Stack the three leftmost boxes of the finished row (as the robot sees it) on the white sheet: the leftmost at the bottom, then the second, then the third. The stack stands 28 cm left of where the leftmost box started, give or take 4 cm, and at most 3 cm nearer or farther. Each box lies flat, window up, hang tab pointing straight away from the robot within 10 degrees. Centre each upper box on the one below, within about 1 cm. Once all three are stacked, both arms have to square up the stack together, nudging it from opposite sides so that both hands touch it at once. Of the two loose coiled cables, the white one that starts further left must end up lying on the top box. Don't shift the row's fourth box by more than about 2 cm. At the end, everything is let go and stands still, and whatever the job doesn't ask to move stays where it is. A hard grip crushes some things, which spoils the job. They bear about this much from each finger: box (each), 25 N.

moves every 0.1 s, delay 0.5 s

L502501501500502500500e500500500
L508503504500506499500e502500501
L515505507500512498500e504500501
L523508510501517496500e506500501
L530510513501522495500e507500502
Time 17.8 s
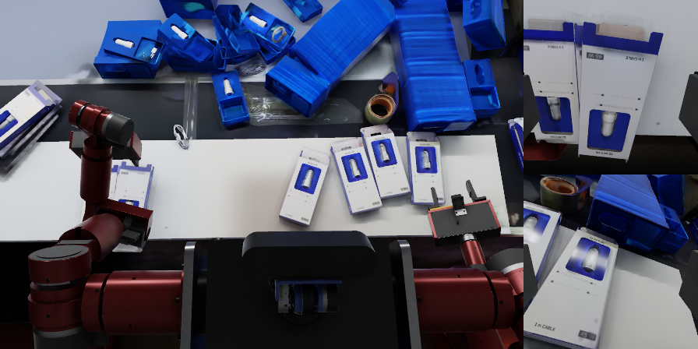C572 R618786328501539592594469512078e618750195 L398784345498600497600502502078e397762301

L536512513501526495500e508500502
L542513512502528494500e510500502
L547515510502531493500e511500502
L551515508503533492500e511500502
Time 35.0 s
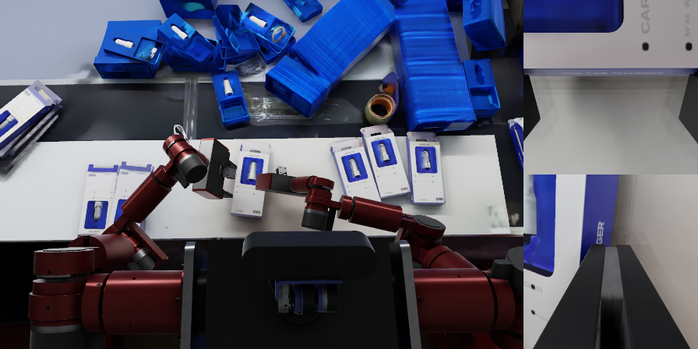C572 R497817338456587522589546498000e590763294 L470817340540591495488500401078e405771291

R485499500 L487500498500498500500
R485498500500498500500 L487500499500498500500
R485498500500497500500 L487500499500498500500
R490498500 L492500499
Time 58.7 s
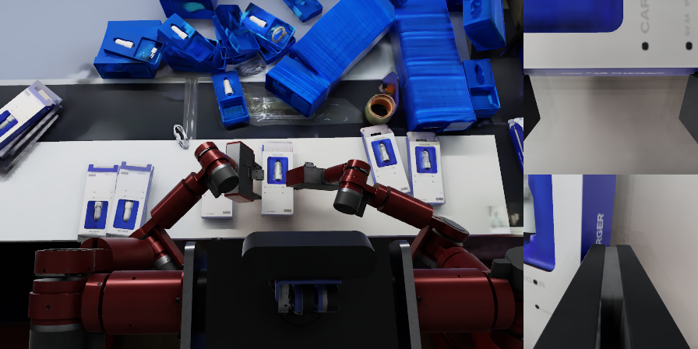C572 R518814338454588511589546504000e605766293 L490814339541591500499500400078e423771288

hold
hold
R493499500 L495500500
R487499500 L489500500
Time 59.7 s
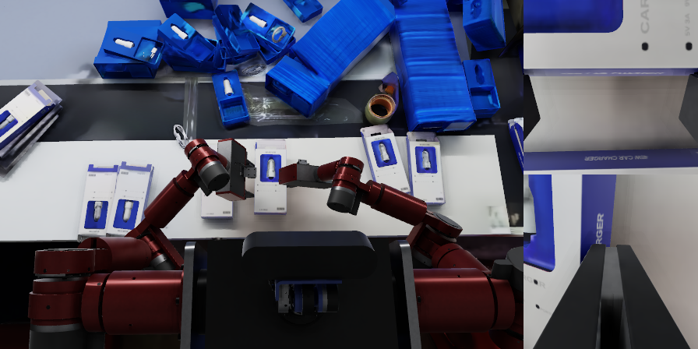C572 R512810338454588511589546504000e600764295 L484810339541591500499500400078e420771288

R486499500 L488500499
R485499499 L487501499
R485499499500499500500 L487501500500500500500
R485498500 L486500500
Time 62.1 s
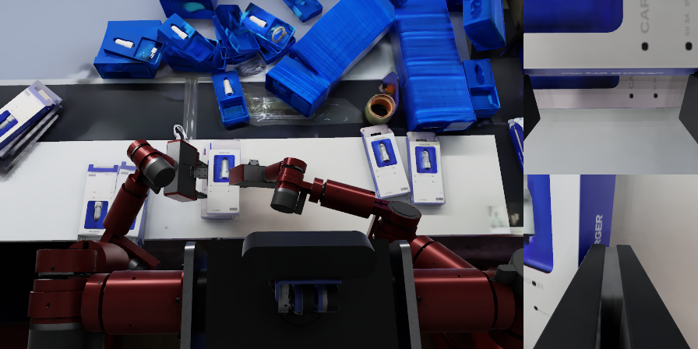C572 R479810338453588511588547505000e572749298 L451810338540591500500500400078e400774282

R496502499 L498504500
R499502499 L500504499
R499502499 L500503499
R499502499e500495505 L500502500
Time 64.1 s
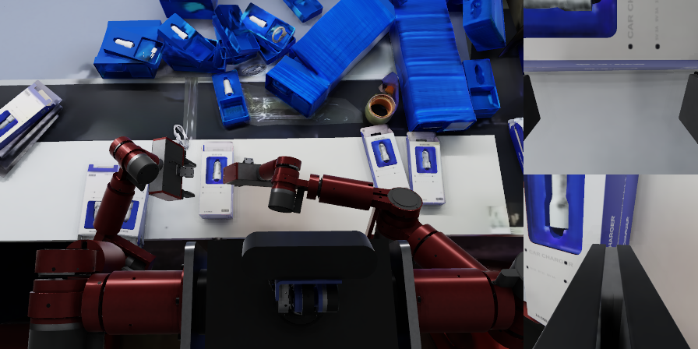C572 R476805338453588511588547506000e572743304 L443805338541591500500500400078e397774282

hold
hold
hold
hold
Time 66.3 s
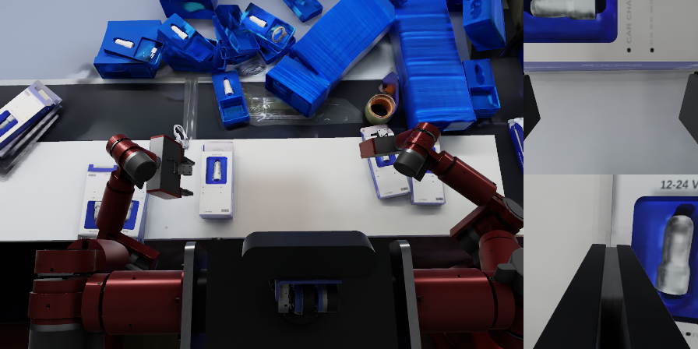C572 R580809361482596519597515518000e637755300 L443801338541591500500500400078e400773284

hold
hold
hold
R500503500
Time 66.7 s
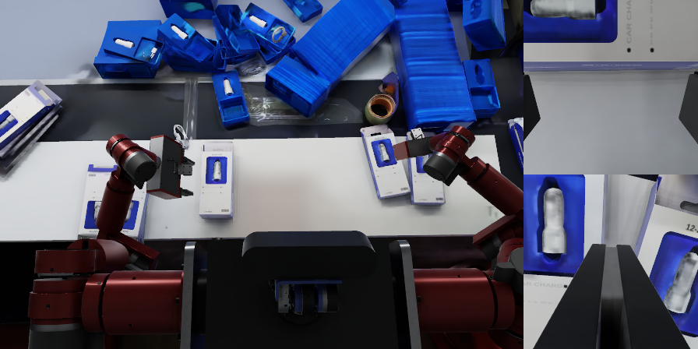C572 R600805360490597523598505520000e649753294 L443801338541591500500500400078e400773284

R500507500
R500508500
R500507499
R500506499
R500506499
R500506500
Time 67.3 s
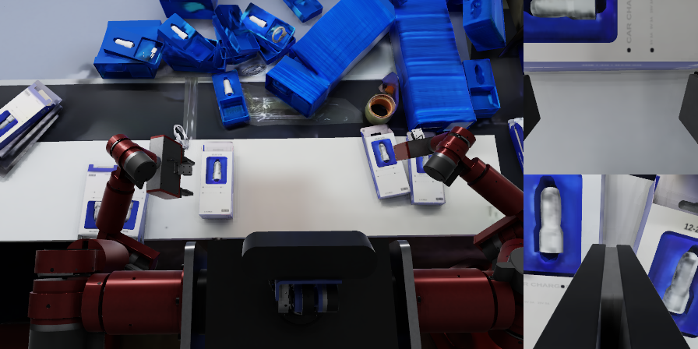C572 R600805360490597523598505520000e649754294 L443801338541591500500500400078e400773284

R500505500
R500504499
R500504499
R500504499
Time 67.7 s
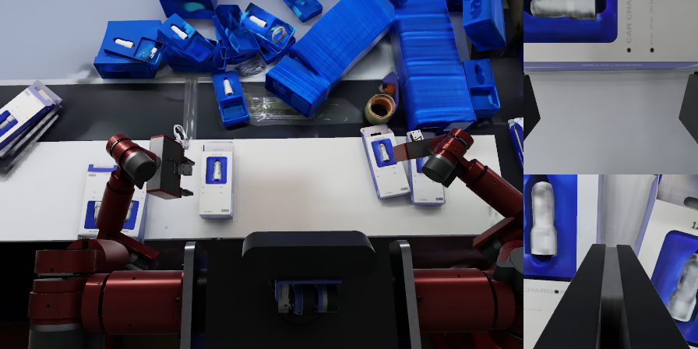C572 R600808360490597523598505520000e649754293 L443801338541591500500500400078e400773284

R500504499
R499504500
R499503500
R500503499
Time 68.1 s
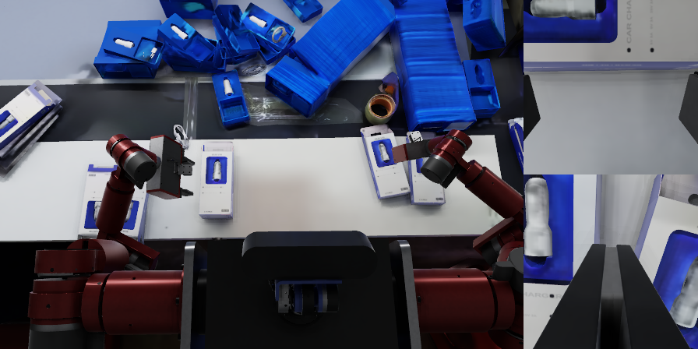C572 R600810360490597523598505520000e649755292 L443801338541591500500500400078e400773284

R500503499
R500503500
R500503500
R500503499
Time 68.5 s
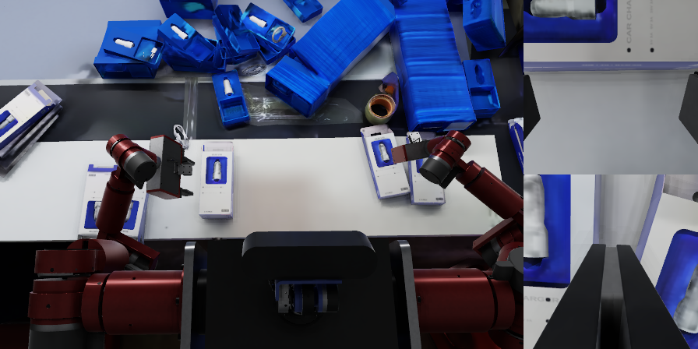C572 R600812360490597523598505520000e649755292 L443801338541591500500500400078e400773284

R500503499
R500503500
R500503500
R500502499
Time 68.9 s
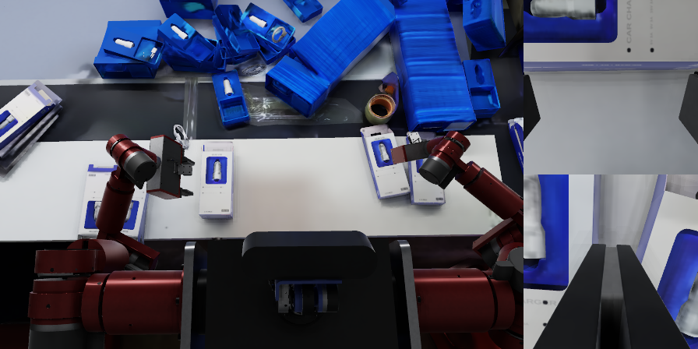C572 R600813360490597523598505520000e649755292 L443801338541591500500500400078e400773284

hold
hold
hold
hold
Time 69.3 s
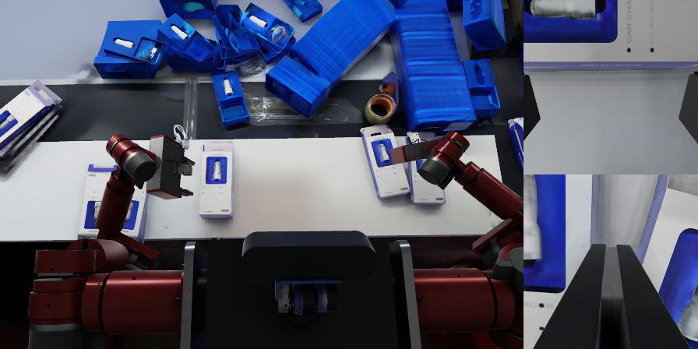C572 R600814360490597523598505520000e648756291 L443801338541591500500500400078e400773284

R499503503 L503500501
R499505506 L506500501500499500500
R499509504 L508499501
R500513501 L509499502
R499510499 L509500502
R497505499 L508500502
R497502493 L508500502e512500501
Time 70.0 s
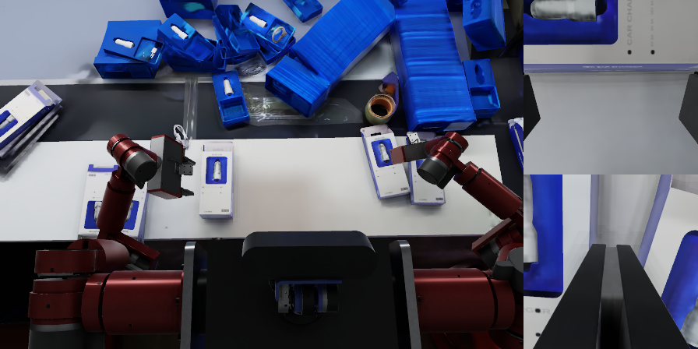C572 R600815360490597523598505520000e648756291 L443801338541591500500500400078e400773284

R498500487499501500500 L509500502e513500501
R498501486 L510499501
R498500487499501500500 L509499501
R493500491498502503500 L509500502
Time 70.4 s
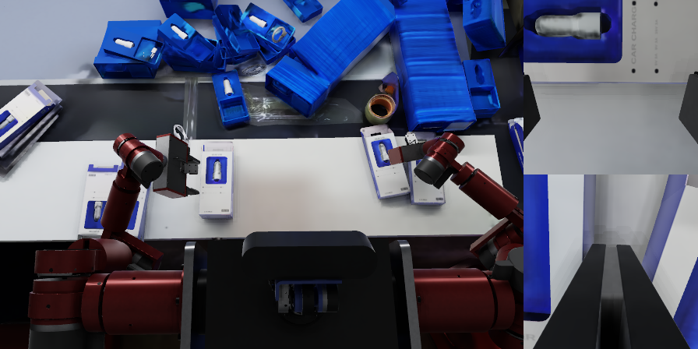C572 R600818361490597523598505520000e647757291 L447801339541591501501500400078e402773285

R488501496498502506500 L509500502500499500500
R491500498499501505500 L506500501
R491500499499500506500 L506500501
R487501498498499509500 L508500502
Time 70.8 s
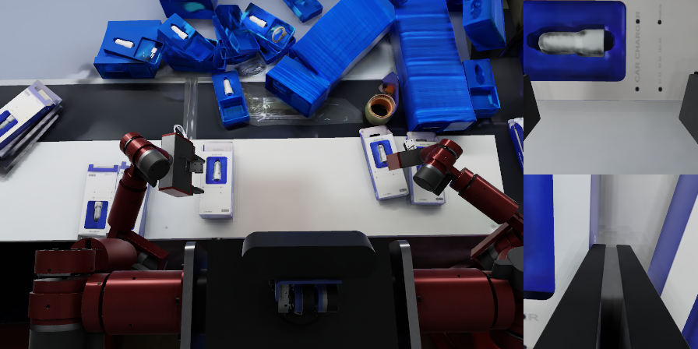C572 R599819356491597522598505519000e648758289 L451801340541591501501500400078e407773285

R487501498498499510500 L509499502e512499501
R490500499499499507500 L507499502e512499501
R490500499499499507500 L508500502
R487501498498499509500 L509500502
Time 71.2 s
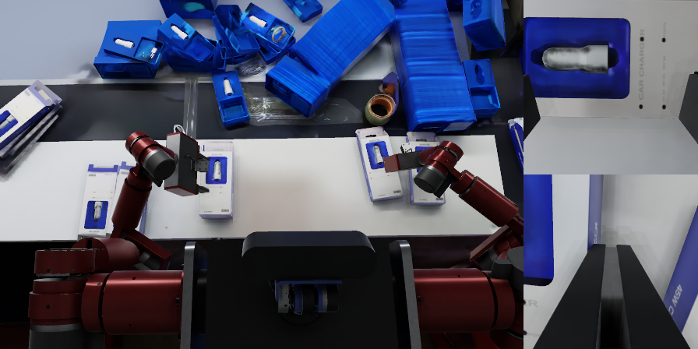C572 R595819354484597520598512518000e648759288 L454801340541591501501500400078e409773286

R487501498498499510500 L509500502
R490500499499500508500 L507500501500499500500
R490501498499500507500 L507499501
R487501498498499508500 L509500501
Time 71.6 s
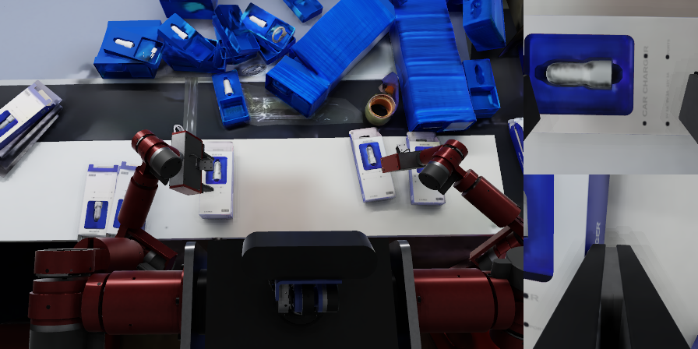C572 R589819354471594517595525519000e648759286 L457801341541591501502500400078e412773286

R487500498498500508500e502498501 L509500502
R487500499499501504500e502498502 L508499502
R489501498500502500500 L509499502
R486499498 L509500502
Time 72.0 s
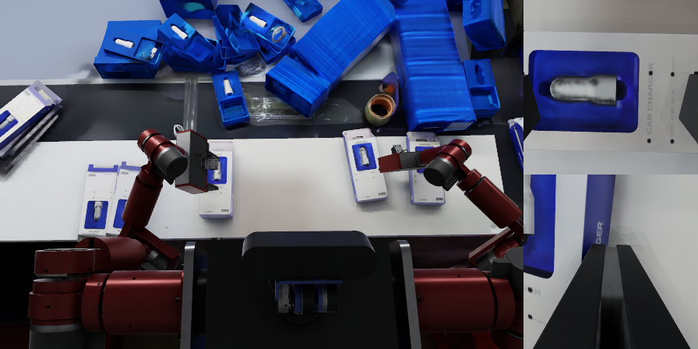C572 R585820353460591515591537520000e648760285 L460801342541591501502500400078e414772287

R486500497499502500500 L509500502
R485500497 L509500502499499500500e511498500
R485500497500502500500 L509500502e512498500
R488500498 L509499501
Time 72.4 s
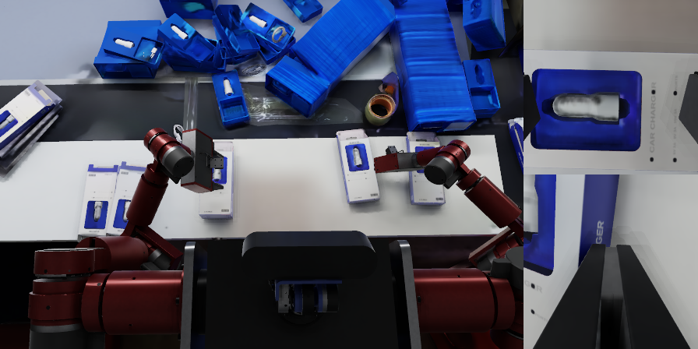C572 R578820352451586513587546518000e648760285 L464801343541591501502500400078e417772288

R487500498 L508499501
R486500499 L509500502
R485500499499501500500 L509500502
R485500499 L508499502
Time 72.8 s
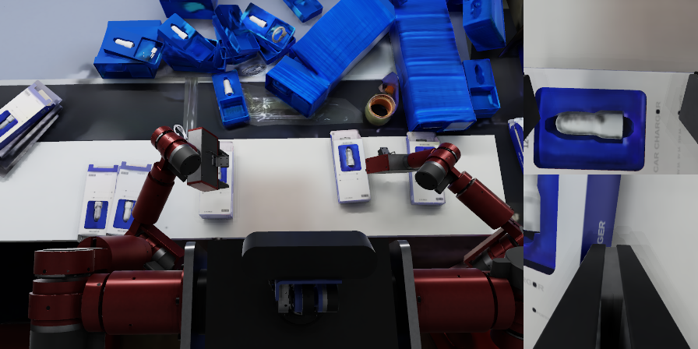C572 R572820351452587515588546515000e645762286 L468801344540591501503500400078e420771289

R485500499 L509499502
R486500499 L509500502500499500500
R486500499 L509500502
R490500499 L506500501
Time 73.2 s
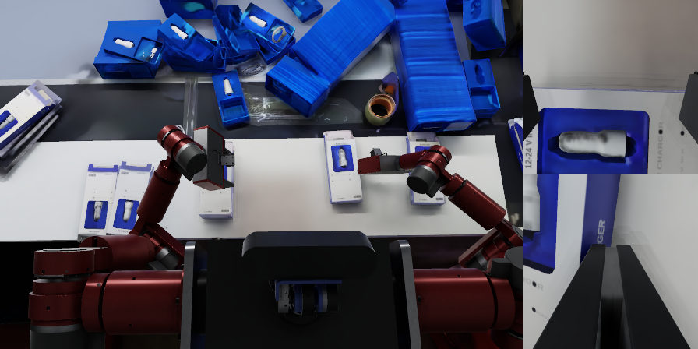C572 R567820350452587515588546514000e642763286 L471801344541591501503500400078e422770289

R489500499 L505501501
R487500499 L507503501
R486499499 L507504501
R486500500 L506504501
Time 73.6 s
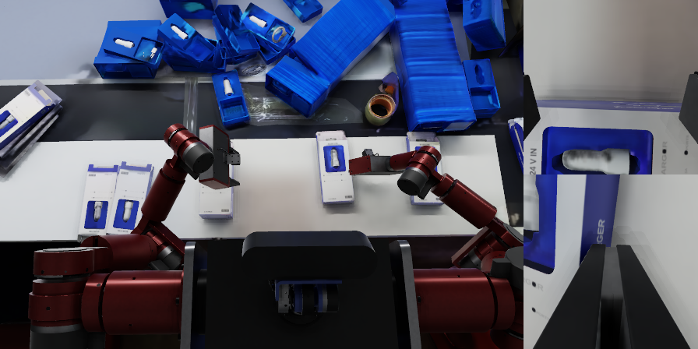C572 R561820350452587515588546514000e638764288 L475801345541591501504500400078e424769290

R485500500 L506503501
R485500499 L507503501
R485500499499501500500 L507504501
R490499499 L505503500
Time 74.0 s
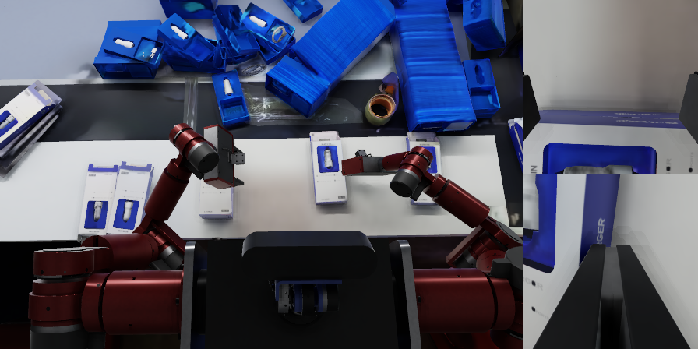C572 R556820350452587515588546514000e634765289 L478802346541591501504500400078e426769290

R489499500 L504504500
R487500500 L504507500
R486500499 L504508499
R486500499 L504508499
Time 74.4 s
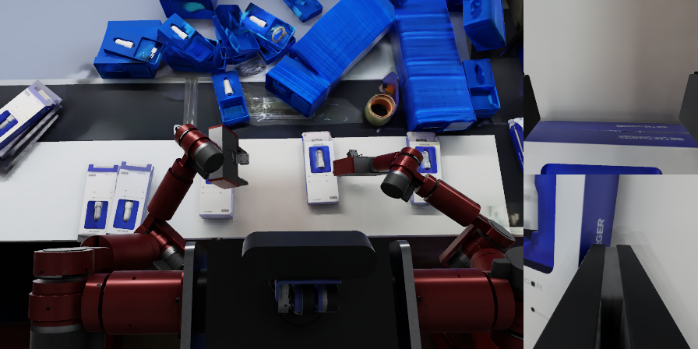C572 R550820349453587515588546513000e630765291 L481804346541591501504500400078e427768290

R485500499 L504508500
R485499499 L504508500
R485499499 L505507499
R490500500 L503505499
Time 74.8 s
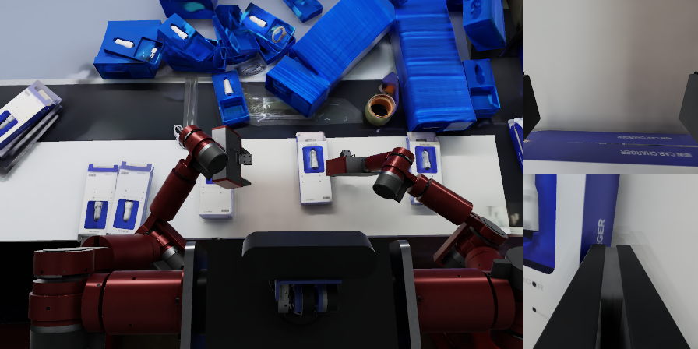C572 R545820349453587514588546512000e626765292 L482806347541591501504500400078e427768290

R490500500 L503506499
R487500500 L504507500
R485500499 L504508500
R486499499 L504507500
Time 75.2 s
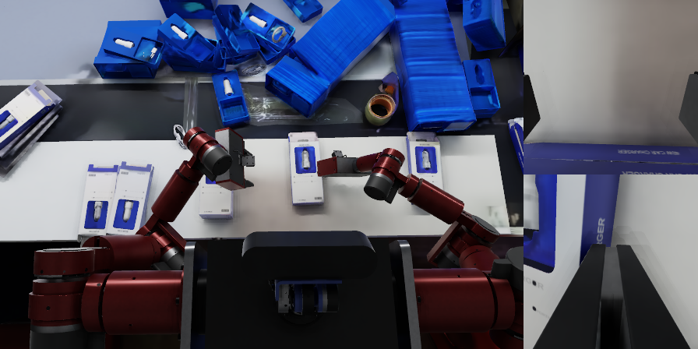C572 R540820349453587514588546512000e623766293 L484809347541591501504500400078e427769289

R488499499 L504506499
R489500500 L503506499
R490500500 L503506500
R491500499 L503505500
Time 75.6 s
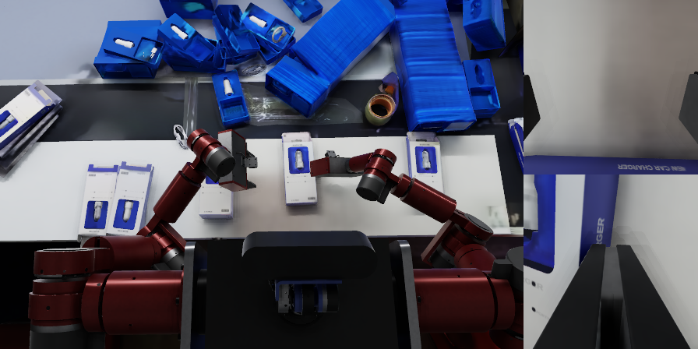C572 R534820349453587514588546512000e618765294 L486812347541591501504500400078e428769289

R492500499 L502504500
R494500500 L502503500
R494499500 L502503499
R494499500 L502503499
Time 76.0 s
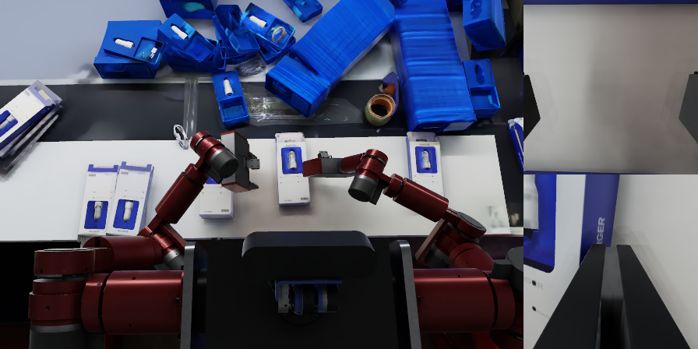C572 R529820349453587514588546512000e614765295 L487815346541591501504500400078e428769288

R494500500 L502503500
R495500500 L501503500
R496500500 L501502500
R496500500 L501502500
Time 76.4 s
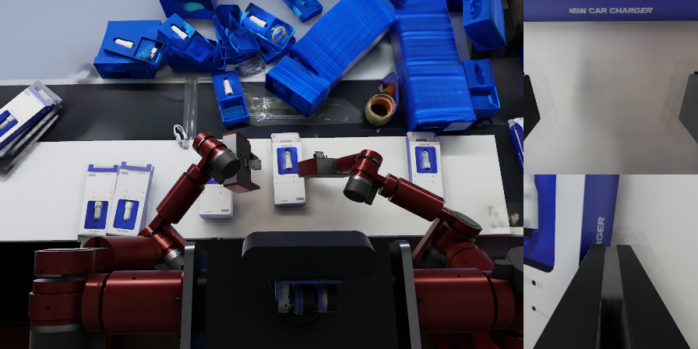C572 R526820348453587514588546513000e612765296 L488817347541591501504500400078e429769288

R496500499 L501502500
R496500499 L501502500
R497500500 L501502500
R498500500 L501502500
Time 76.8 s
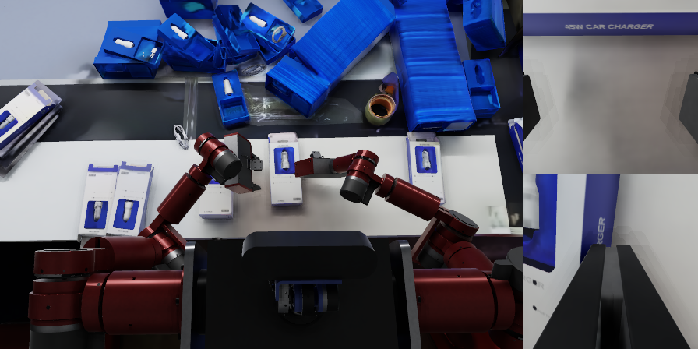C572 R524820348453587514588546513000e610765296 L489818346541591501504500400078e429769288

R498500500
R497500500 L501501499
R497500500 L501501500
R497500500 L501501500
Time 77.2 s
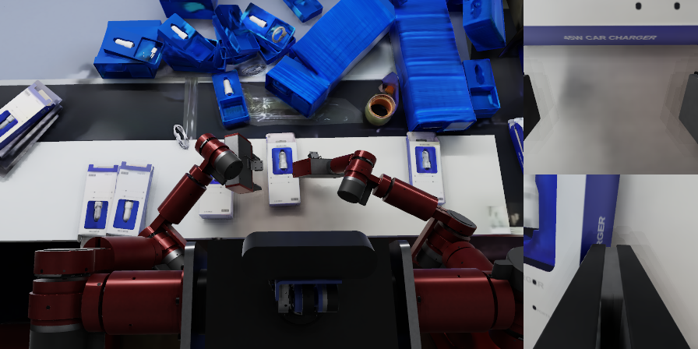C572 R522820348453587514588546513000e609765296 L490819347541591501504500400078e429769288

R498500500 L501501500
R498500500 L501502500
R497500500
R497499500 L501501500
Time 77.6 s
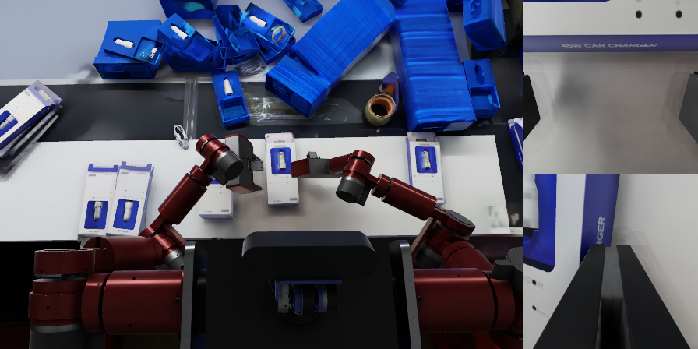C572 R521820348453587514588546513000e608764297 L490819346541591501504500400078e429769288

R497499500 L501501500
hold
hold
hold
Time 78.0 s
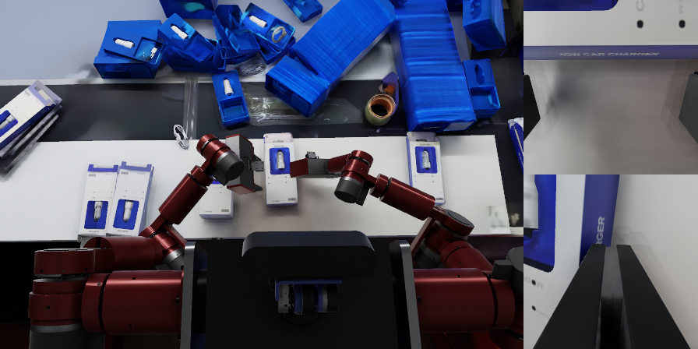C572 R520820348453587514588546513000e607764297 L490820347541591501504500400078e429769288

hold
hold
L502501501
L503500502
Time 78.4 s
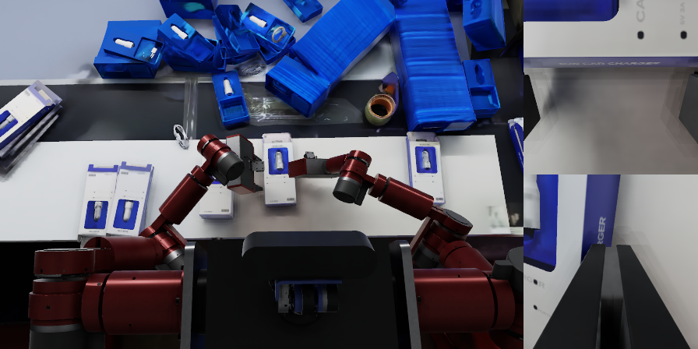C572 R519820348453587514588546512000e607764297 L490820346541591501504500400078e429769288

L503499501
L503500501
L503500501
L502499500
R500499500 L502498500
R499497500 L501497500
R499494500 L501494500
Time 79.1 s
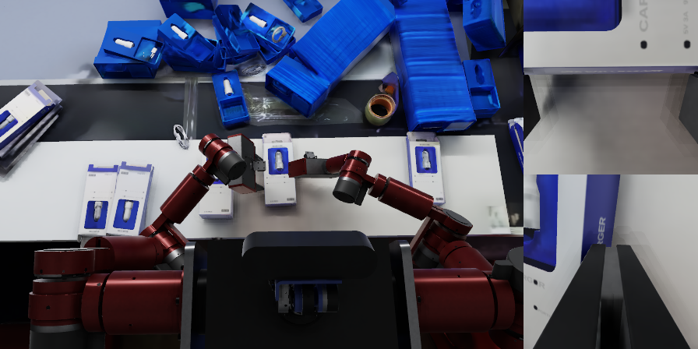C572 R519820348453587514588546512000e606764297 L492820347541591501504500400078e430768289

R499492500 L501492500
R496490499 L498490500e494501503
R493488499 L495488499e492501502
R491486499 L493488500
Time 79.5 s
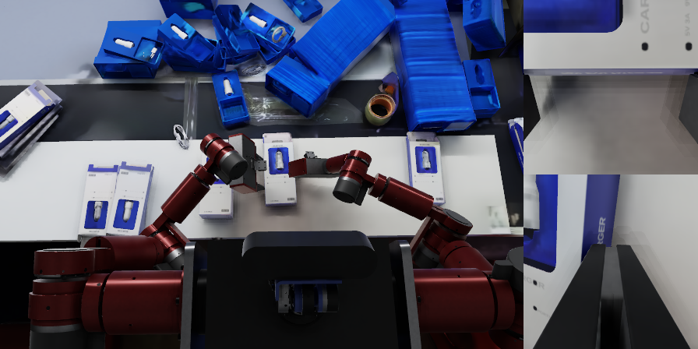C572 R520820348453587514588545512000e606764297 L492820347540592501504499400078e430768289

R492486499 L494488499
R492487499 L494488499
R492487499 L494488499
R491487499 L494488499
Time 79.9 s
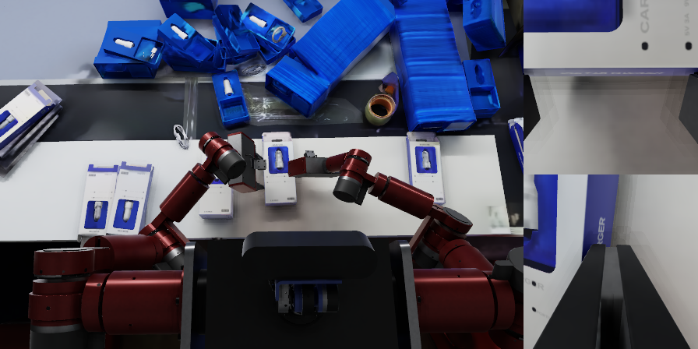C572 R519817348453587514588545512000e606763298 L491816347540592501504499400078e430768290

R491487499 L494488500
R492487499 L494488500
R492486499 L494488499
R491486498 L494488499
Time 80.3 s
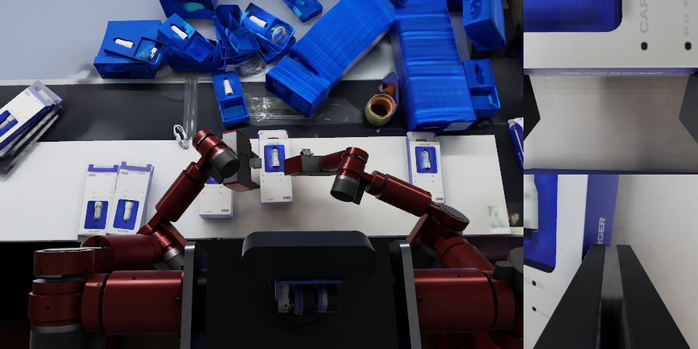C572 R516811347453587514588545512000e604762300 L488811346540592501504499400078e428768290

R491487498 L494488499
R495492499 L497493500
R498497500
hold
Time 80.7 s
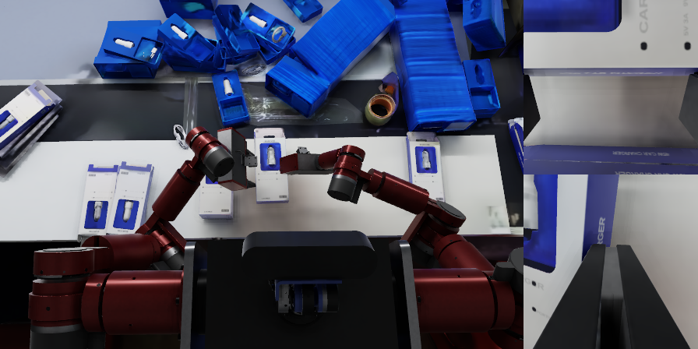C572 R513806347453587514588545512000e601760301 L485806346540592501504499400078e428768291

hold
hold
hold
hold
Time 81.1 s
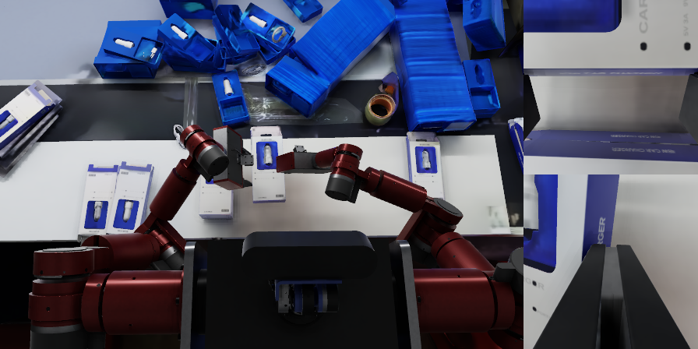C572 R511803346453587515588545512000e599759302 L483803345540592501504499400078e427768291

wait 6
R493499498 L495500499
R487499497 L489500498
R485499497 L487500498
R485499496 L487500498
R485499496 L487500497
R486499496 L488500497
R486499496500500501500 L488500498
R485499497 L487500498
